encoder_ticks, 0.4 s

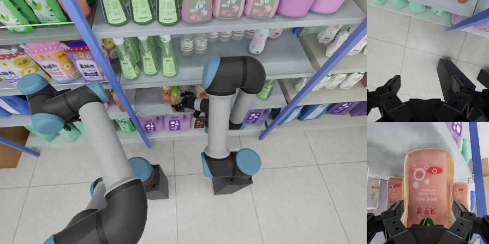R joints -183 -52 144 -233 -35 147, 435 62 91, 49 79 -37, -85 53 2, 80. L joints -155 -120 117 -86 -89 11, 189 490 301, -2 0 -100, 25 -97 -1, 85. Camera -199 38 1029, 45 -1 -89, -7 -100 -2
-34,1458,3692,-605,1645,3724,80,285,681,3383,1067,1031,2171,85

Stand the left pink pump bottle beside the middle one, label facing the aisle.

-30,1437,3695,-593,1641,3729,39,285,681,3383,1067,1031,2171,85
